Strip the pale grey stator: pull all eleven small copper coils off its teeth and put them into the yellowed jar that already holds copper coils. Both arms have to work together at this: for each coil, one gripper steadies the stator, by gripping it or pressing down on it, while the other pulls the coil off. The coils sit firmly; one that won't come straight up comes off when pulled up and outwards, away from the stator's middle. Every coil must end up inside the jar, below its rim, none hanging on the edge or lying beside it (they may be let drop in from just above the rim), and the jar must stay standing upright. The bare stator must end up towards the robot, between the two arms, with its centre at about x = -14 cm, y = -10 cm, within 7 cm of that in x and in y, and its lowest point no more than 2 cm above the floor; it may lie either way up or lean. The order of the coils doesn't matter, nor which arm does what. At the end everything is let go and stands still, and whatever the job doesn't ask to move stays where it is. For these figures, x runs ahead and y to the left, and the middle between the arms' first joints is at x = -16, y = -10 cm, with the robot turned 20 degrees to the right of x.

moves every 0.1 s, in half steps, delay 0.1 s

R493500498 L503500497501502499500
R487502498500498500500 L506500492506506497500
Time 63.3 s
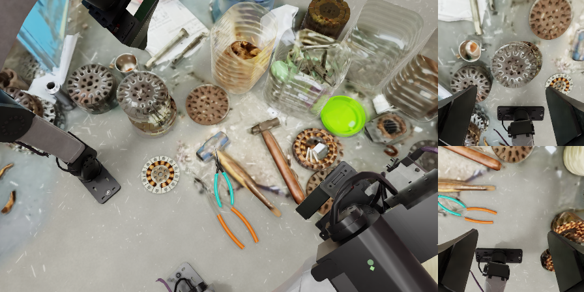C571 R552627260533589532571499430087 L455626358535588533570499428087

R471504494500494500500 L507510478506512500500
R455500492500490497500 L506512462506518503500
R430496488502480493500 L506512444510530505500
R413492484503474489500 L505514434513540505500
R392498479505458482500 L503522429518552505500
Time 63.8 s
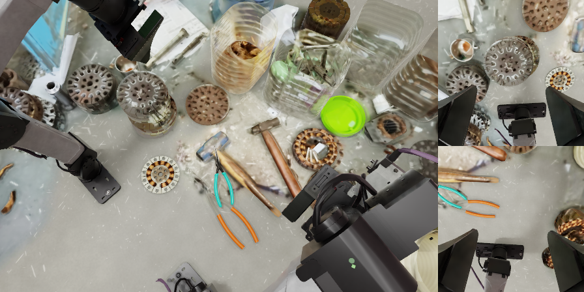C571 R543630259529590533576499436087 L457632350535590527560500420087

R381504476505446476500 L506524430524560505500
R370510475510426467500 L509526432531570504500
R368512477513410458500 L510526437537578502500
R378514479518398454500 L510528442541584501500
R392512482522394453500 L513526445544586498500
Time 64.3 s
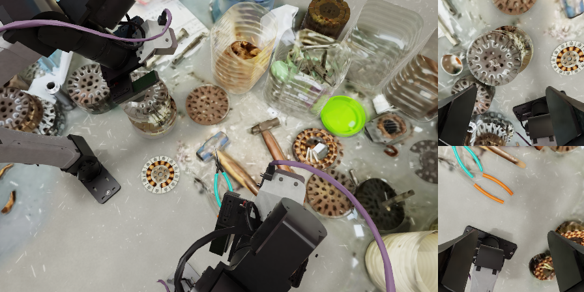C571 R515634254522582552597486482087 L458641333542588520518514403087

R407514487525392456500 L515526448546588494500
R416512490529390458500 L516526453549588491500
R421514493530390462500 L516528455549588488500
R421512496534388463500 L519526456550588487500
R414512497535384471500 L521528454550588484500
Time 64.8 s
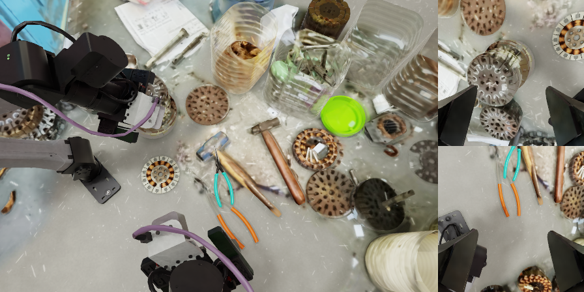C571 R496640249493570571579461547087 L458650320554583512464537414087

R410512496535380473500 L524530452550588481500
R403516494531380475500 L524534452549586480500
R398518492529378476500 L525538450549584477500
R390528489523378471500 L525548447549586480500
R385534486520378466500 L527558443546586482500
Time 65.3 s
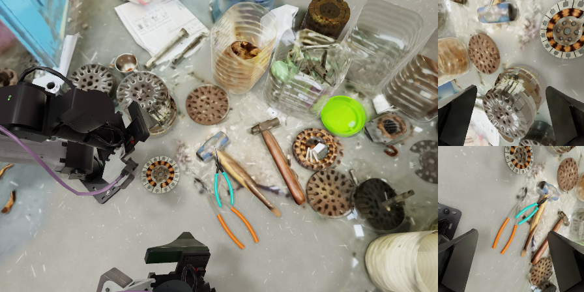C571 R478648247450568554514445582087 L460662308564576498430558460087

R382546489513390455500 L525580445541580506500
R396560508507422445500 L523598444535572527500
R399582519498436429500 L528582456528552540500
R393594513492438423500 L530564467523534544500
R406598512487450426500 L528546480518520538500
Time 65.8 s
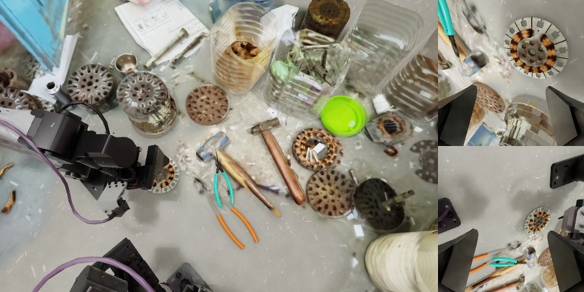C571 R455665243462592512438465570087 L461684298539591490408540505087

R419590514486464434500 L526532484514514533500
R434570519488480448500 L525522488510508523500
R445558520489488458500 L520518492509506519500
R464546517492494467500 L514510495506504513500
R480540513493496471500 L513502496505504509500
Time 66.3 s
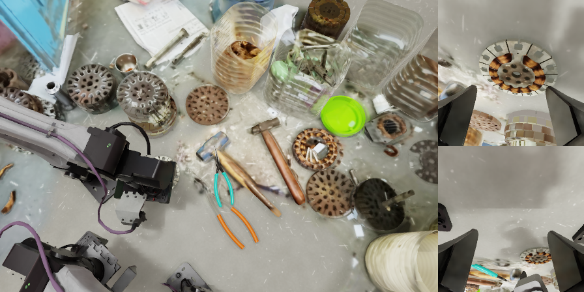C571 R442686245503600495421505561087 L463693297516599495402516511087

R491524511495498480500 L499494499504504507500
R495512510497498484500 L487494501503502506500
R498500507499498490500 L487492501
R501492504502498493500 L487492501
R504490502500498494500 L487492501
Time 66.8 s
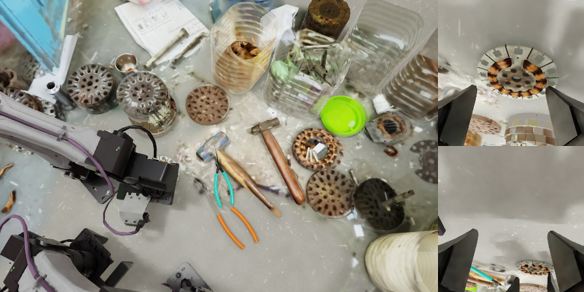C571 R440691246511599492421513560087 L463694296514599496402514511087

R506488503500500494500 L487492501
R506488503 L487492501503502506500
R506488503 L489492502
R504488502 L491492502
R504488502500500494500 L494492503
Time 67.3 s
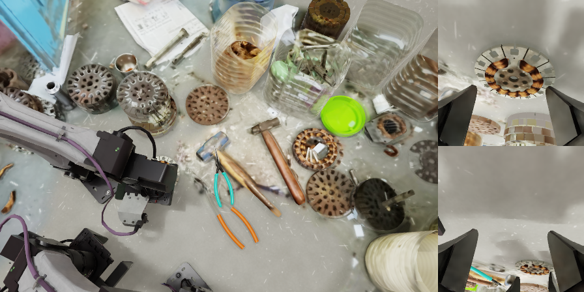C571 R440691246511599492421513560087 L462694296512599496402513512087

R504488502500498494500 L497492503
R506490503500500494500 L499492501
R507490502500500494500 L499492501
R507490502500500494500 L499492501
R506490500500498494500 L499492501
R507490502500500494500 L499492501
R507490502500500494500 L499492501
R507490502500500494500 L499494501
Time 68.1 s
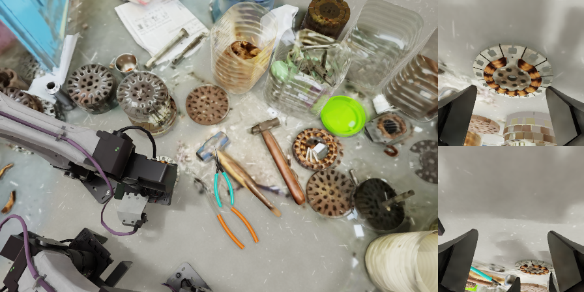C571 R440691246510599492421513560087 L462693296512599496402512512087

R506490500500498494500 L499496501
R507490502500498494500
R507490502500500494500
R508490500502500493500
R508490500500500494500
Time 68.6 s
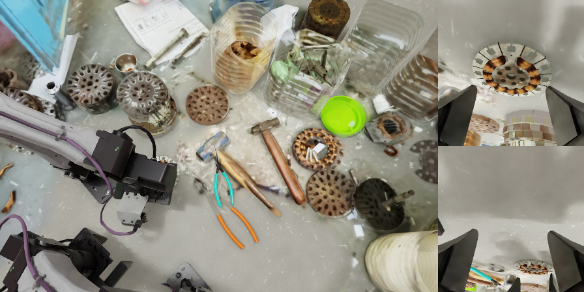C571 R440691246510599493421512560087 L461693297511599497401512512087

R508490500499500493500
R510490502499500493500
R508490500499500493500
R510492499499500493500
R511492498499500493500
R511492498499500493500
R511492498499500493500 L506504500500500503500
R511492498499500493500 L510506499501498504500
R513492499499500493500 L510510499502498509500
R513494499499500493500 L506518503502498511500
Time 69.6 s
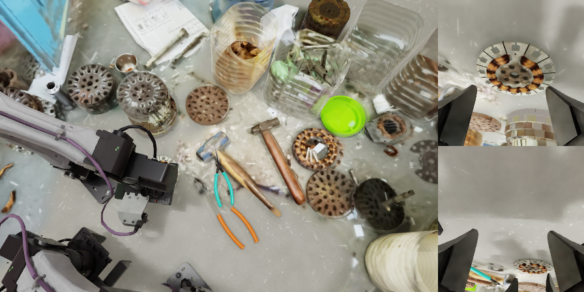C571 R439690247510599493421512560087 L463692296511599497401511512087

R511496498499500493500 L501524504502498514500
R511496498499500493500 L498526504503498516500
R511496498499500493500 L500526503503498516500
R511496498499500493500 L500528503503498516500
R511496498499500493500 L496522504502498511500
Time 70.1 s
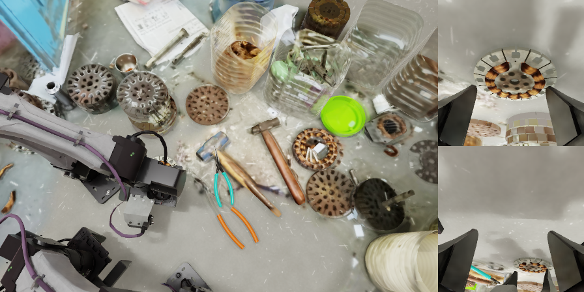C571 R439690247510599493421512560087 L463696296502600499401502513087

R511498498499500493500 L490518504502498509500
R510498499 L493512504
R507498499 L493512504
R504498499 L493512504
R504498499 L493512504
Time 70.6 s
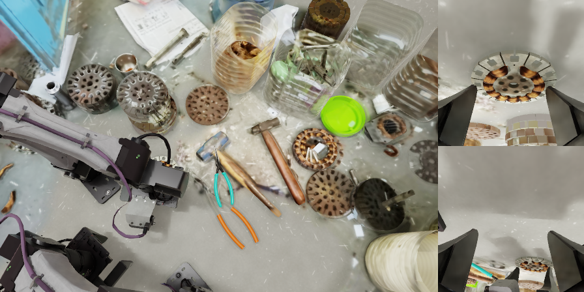C571 R440690246512599493421514560087 L463696296501600499401501513087

R504500499 L493512504
L493512504
L493512504
L493510504
L496508504
L496506504
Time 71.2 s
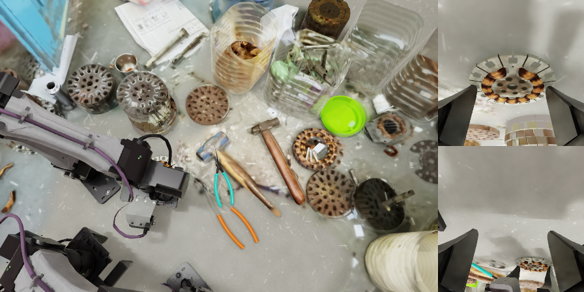C571 R440690246513599493421515560087 L462697296499600500401499513087

L496506504
L497506503
L496506501
L497506503
L497506503
L496506504
L497506503
L497506503
L496498501499500501495
L497488500499500501495
L500492500500500500495
L500498500500500500495
L501498501500500500495
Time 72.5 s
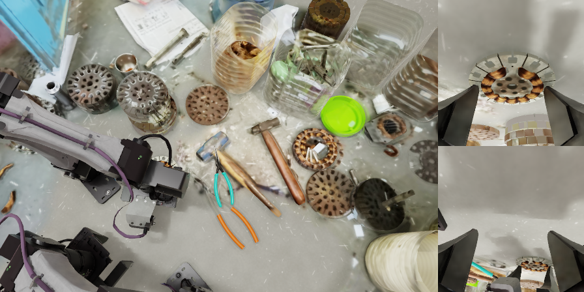C571 R441690246513599493421515560087 L462697296499600500401499513080

L501498501500500500495
L501498501500500500495
L503498500499500499495
L503498500499500499495
L503498500499500499495
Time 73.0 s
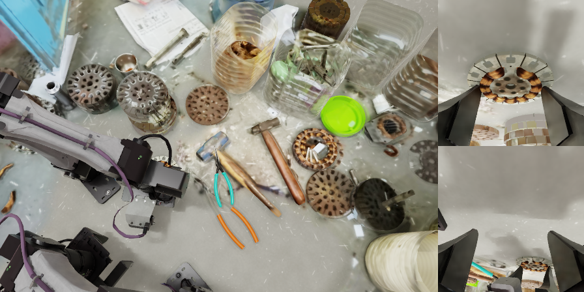C571 R441690246513599493421515560087 L462697297498600500401498513075

L503498500499500499495
L503498500499500499507
hold
hold
hold
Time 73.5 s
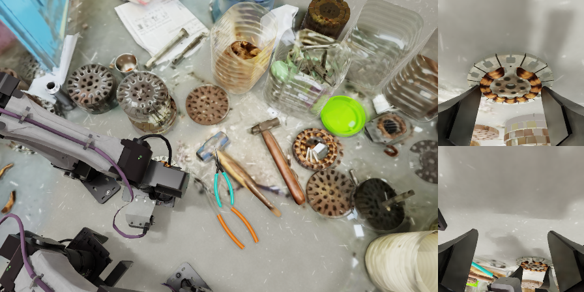C571 R441690246513599493421515560087 L462697297498600500401498513075

hold
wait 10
L500488500
L499476501
L494472497503490503500
L492472494502480509500
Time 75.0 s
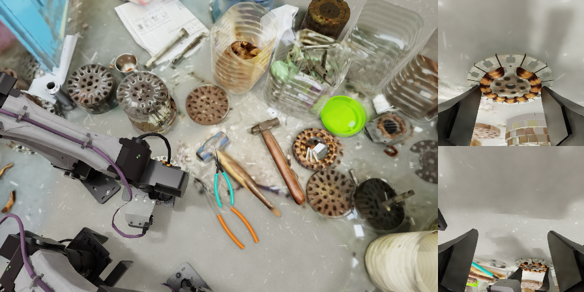C571 R441690246513599493421515560087 L463695296501600500401501513075

L502482479501454504500
L511494468497432500500
L508504458497408503500
L505508452497390503500
L505508449496378501500
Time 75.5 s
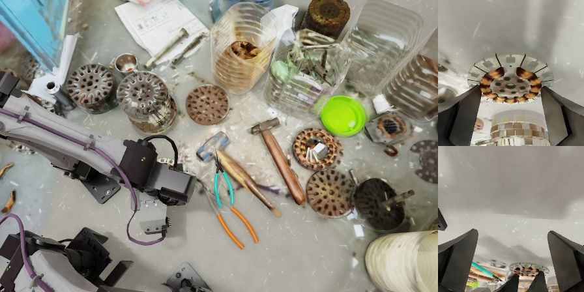C571 R441690246513599493421515560087 L465692292501600499403501475075

L505508446496370501500
L503506446496366501500
L503506443494364503500
L501508445494364503500
L501508445496364504500
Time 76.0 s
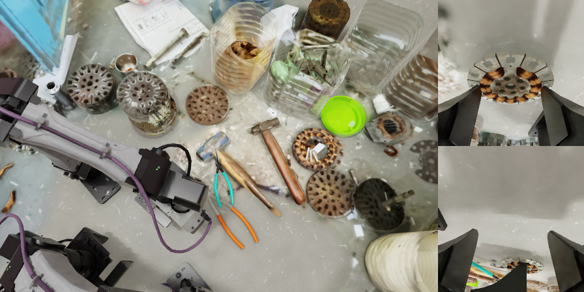C571 R441690246513599493421515560087 L466692285503600499448500415075

L497508446496364504500
L494508446496364504500
L493506450496372504500
L491506451496380504500
L489510458496398504500
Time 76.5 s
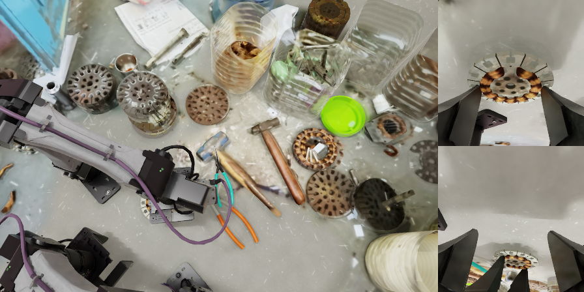C571 R441690246513599493421515560087 L466693278503600499522498403075

L488514463496412504500
L484528474498438507500
L485538481501460507500
L487538485500478506500
L488538487500488506500
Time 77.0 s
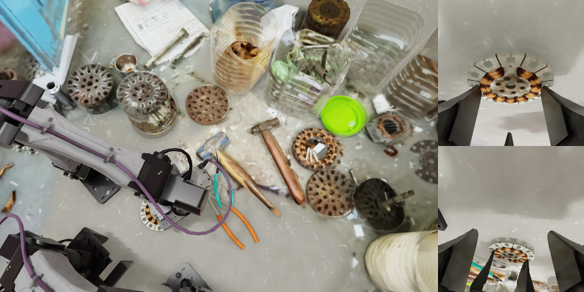C571 R441690246513599493421515560087 L465695274503600499555497417075

L486524491501492507500
L488512492501494507500
L486508494501496507500
L486508494501496507500
L486508494501496507500
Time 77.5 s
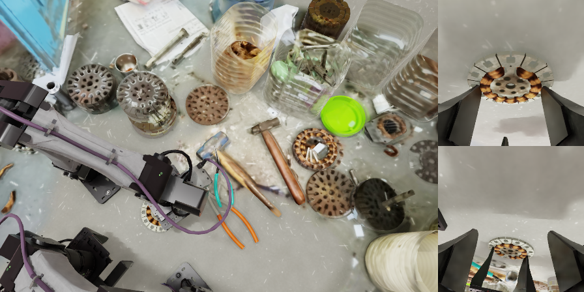C571 R441690246513599493421515560087 L465697274503600499557497418075

L486508494501496507500
L486508494501498507500
L486508494501498507500
L486508494501498507500
L486508494501498507500
L485508495501498507500
L485508495501500507500
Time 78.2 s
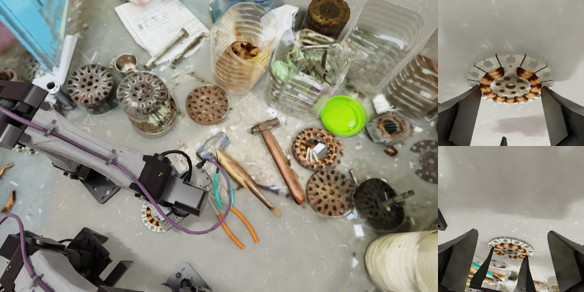C571 R441690246513599493421515560087 L465697274503600499558497419075

L486508496501500507500
L486508496501500507500
L486508496501500507500
R500500500500500500460 L486508496501500507514
R500500500500500500460 L486508496501500507513
R500500500500500500460 L486508496501500507509
R500500500500500500460 L487508498501500507500
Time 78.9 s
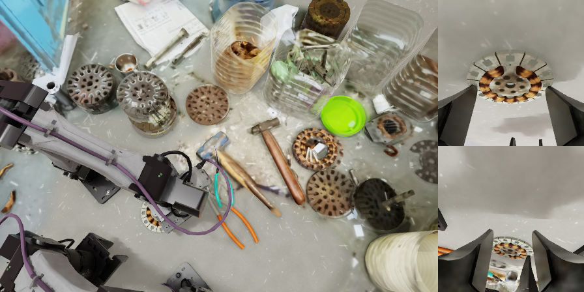C571 R441690246513599493421515560042 L465697274503600499558498418087

R500500500500500500460 L489506499503498506500
R500500500500500500477 L490506501
L490504501
L491504502
L491504502
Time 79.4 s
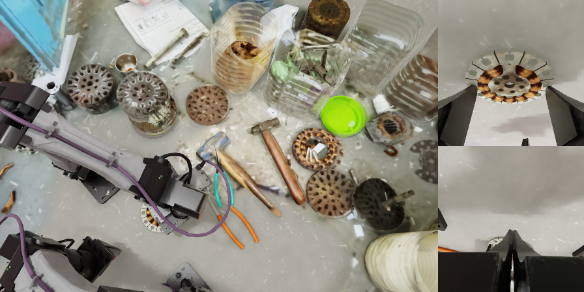C571 R441690246513599493421515560000 L465697273502600499558498419087

L491504502
L493488504500500503500
L496470504
L498460504500500500500
L504454502497502497500
R507502507 L508468506496518496500
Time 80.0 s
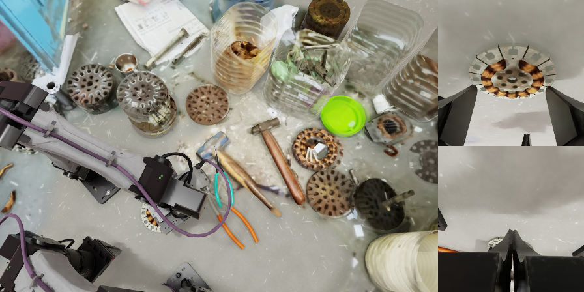C571 R441690246513599493421515560000 L464694273500600500558500419087

R513504515501500501500 L512482511496536498500
R524508527503498503500 L528490515492566491500
R531510537504498507500 L542496516489590485500
R533508554508496512500 L541502522487612485500
R531506564510494517500 L543504520487626482500
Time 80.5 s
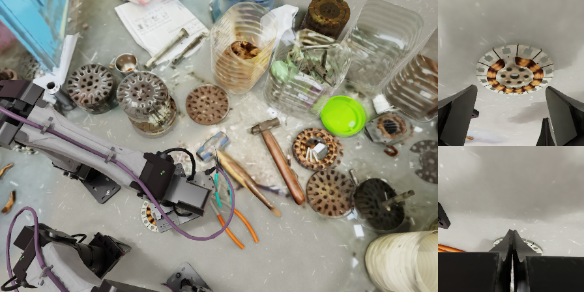C571 R448693250517598490424519562000 L466693276501600497526497403087

R524502565512490519500 L537506520487622482500
R518504562512488519500 L532508520487612482500
R506500548510488517500 L527508518488586487500
R498498540511488515500 L523510517491566490500
R489494529511490515500 L514506512493542493500
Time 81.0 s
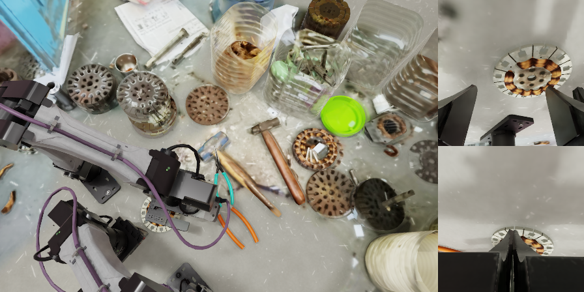C571 R455695258513599492423515563000 L469693281502600491466492406087

R486492521509492513500 L507500507496524496500
R486490518508494512500 L504500504494512497500
R485490516508494512500 L504500502494506497500
R487490515508496512500 L504500502494504497500
R487490515508496512500 L504500502496504498500
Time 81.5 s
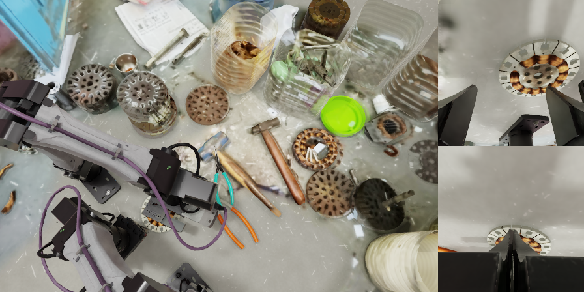C571 R455695259512599493422514561000 L469693281502600491457492410087

R487490515508496512500 L504500502
R488490514507496510500 L504500502
R488490514508496509500
R488490514508496509500
R488490514508496509500
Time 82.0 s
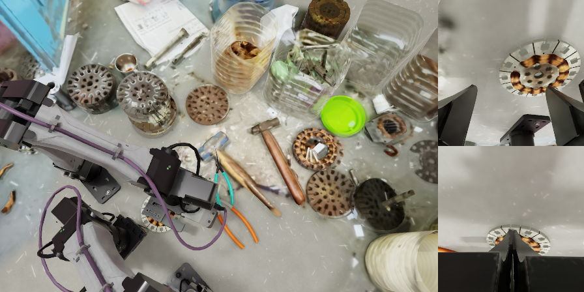C571 R455695259512599493422513561000 L469693282502599490456492411087

R488490514507496510500
R488490514507496510500
R489492512507498510500
R490494509505498509500
R490494509507498507500
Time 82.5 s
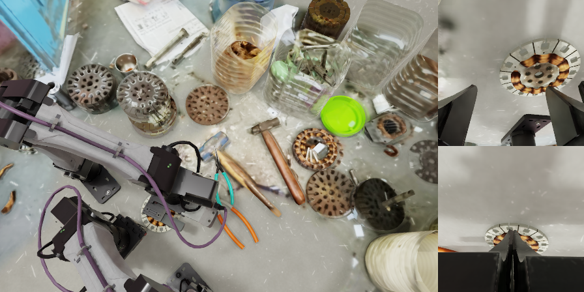C571 R454694259510599494421512560000 L469693282501599489455491411087

R491494508505498506500
R491494508505498506500
R491496508504498507500
R491494508504498507500
R491496508504498507500
R491494508504498507500
R491496508504498507500
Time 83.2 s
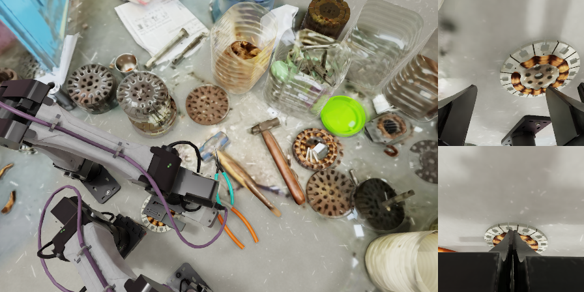C571 R454694260510599495421511560000 L470694281502599489455491411087

R491496508504498507500
R491494508504498507500
R491494508504498507500
R491494508504498507500 L500498500499498499460
R491494508504498507500 L500498500499498499460
R491494508504498507500 L500498500499498499470
R493496507505498506500 L501498499499500499495
R494498505
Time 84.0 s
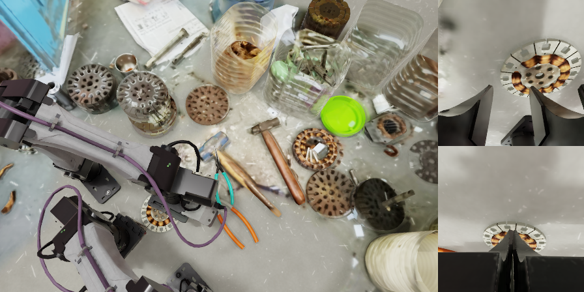C571 R454694260508600496421509560000 L470694282502599489456491411043

hold
hold
hold
R500504506499500499500
R501506510496500496500
R502508511495500494500 L503502497501500501500
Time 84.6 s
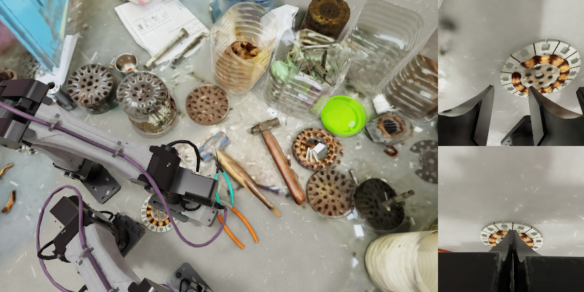C571 R454694261507600497420508560000 L470694282503599488456491411043

R501508513495500494500 L506508497501500504500
R499508514496500496500 L507512499503500506500
R496506517 L509514498504500507500
R495508515496500496500 L509520498504500510500
R492510512495500494500 L510524499504500510500
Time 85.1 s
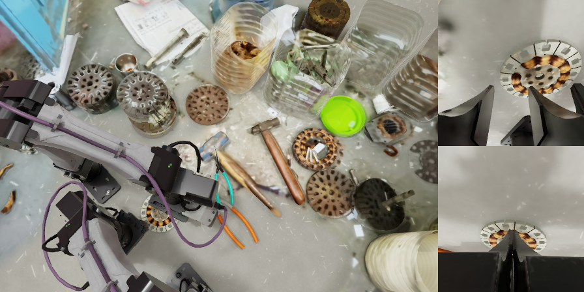C571 R455695262509599495421511560000 L469695282500599489456490411043

R490512509495498494500 L511524498504500510500
R491512508495500494500 L513524496504500510500
R497516503495500494500 L511516498504500507500
R500518497493502493500 L511510498
R500520497496502496500 L510506499
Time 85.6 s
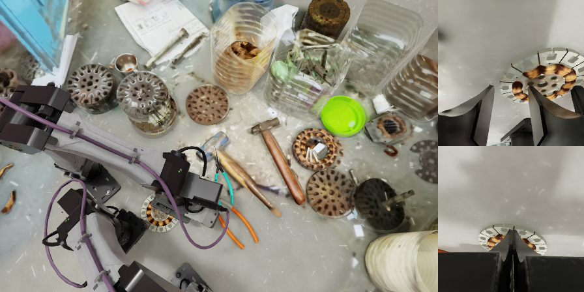C571 R455697262512599492421515560000 L469698282495599490456489411043

R499524499 L510506499
R499522499 L510506499
R499522499 L510506499
R499522499 L510506499
R499522499 L509506498
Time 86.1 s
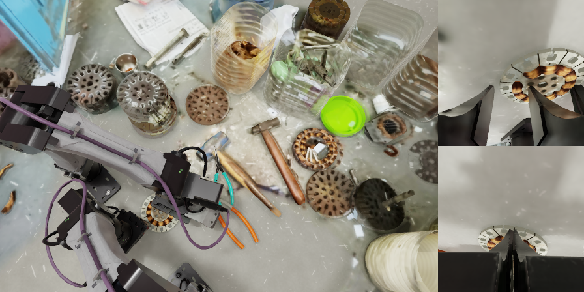C571 R455698262513599492421515559000 L469698282494599490457489411043

R499522499 L507506499
R499522499 L506506500
R499522499 L506506500
R499522499 L507506499
R499522499 L507506499
R499522499 L507506499
R499522499 L507506499
R499522499 L507506499
R499522499 L504504499
R499522499 L504504499
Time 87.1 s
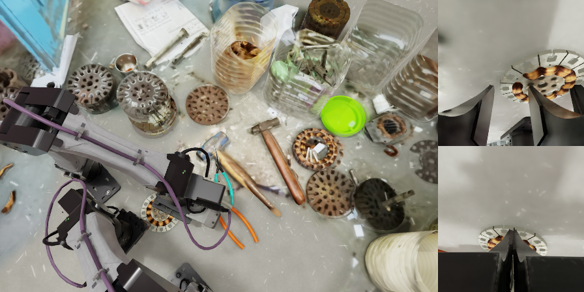C571 R455698262513599492421515559000 L469698282493599491457489411043

R499522499 L506504500
R499522499 L500496500499500496500
R499522499 L494486503499500493500
R499522499 L503480500496500490500
R499522499 L511474498496500487500
R499522499 L509480498498500491500
R499522499 L504486499
R499522499 L503490500500500500500
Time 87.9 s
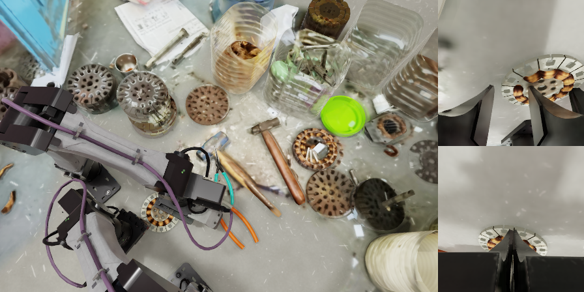C571 R455698262513599492421515559000 L471698281496599490456489411043

R499522499 L500496500500500503500
R499522499 L499500501501500504500
R499522499 L491504502502500509500
R499522499 L491506502502500509500
R499522499 L491510502502500509500
